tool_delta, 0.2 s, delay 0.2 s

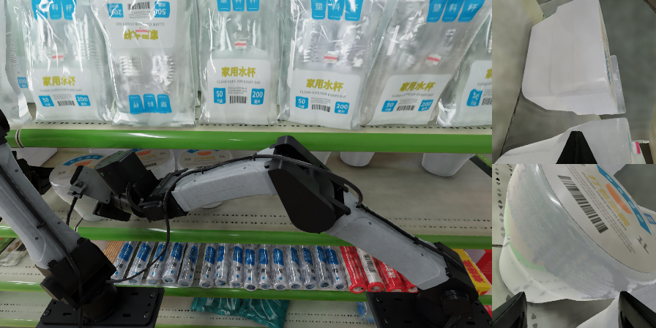R -326 410 476, -72 36 59, 29 -62 73, 62. L -481 405 546, 47 21 86, 33 -94 5, 0. Camera 512, 0 57 82, 100 0 0

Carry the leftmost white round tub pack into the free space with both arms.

R507512503488496506501 L495503506496503495500
